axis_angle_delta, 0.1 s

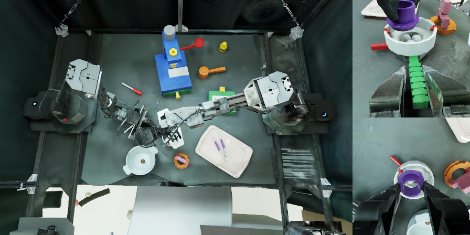R -108 27 77, 0 0 -100, -91 -41 0, 34. L -94 93 16, -37 -90 -25, -93 38 0, 16. Camera -300 20 983, 27 -1 -96, 1 -100 1

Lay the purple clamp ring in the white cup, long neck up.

right position: -0.7 0.5 0.0; rotation: 0.90 0.36 0.23 1.6; gripper: 0.0
left position: 0.0 0.0 0.0; gripper: 0.0
